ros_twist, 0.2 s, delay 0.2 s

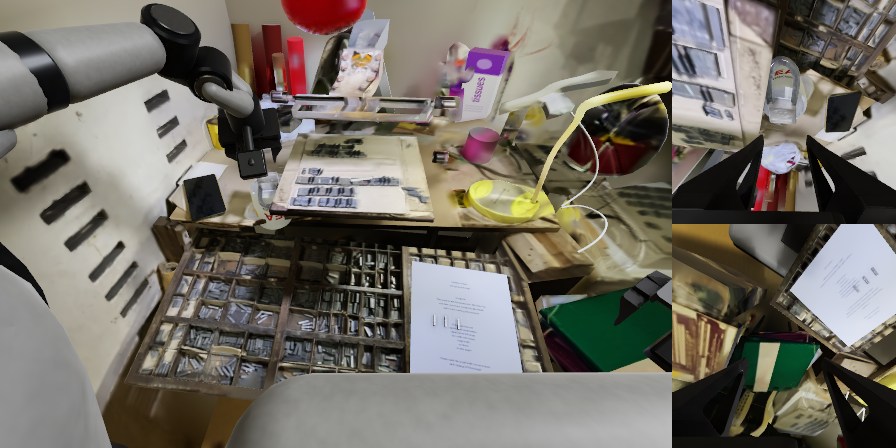R 220 -364 122, 0 -1 -100, 87 49 0, 89. L 570 211 182, 29 1 -96, -20 98 -4, 52. Base. Camera 64 61 522, 69 0 -72, 0 -100 0

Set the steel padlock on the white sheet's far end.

right_twist: {linear: {x: 0.000, y: 0.000, z: 0.000}, angular: {x: 0.00, y: 0.00, z: 0.00}}
right_gripper: {position: 0.089}
left_twist: {linear: {x: -0.002, y: 0.000, z: -0.007}, angular: {x: -0.01, y: 0.01, z: 0.00}}
left_gripper: {position: 0.053}
cmd_vel: {linear: {x: 0.000, y: 0.000}, angular: {z: 0.00}}
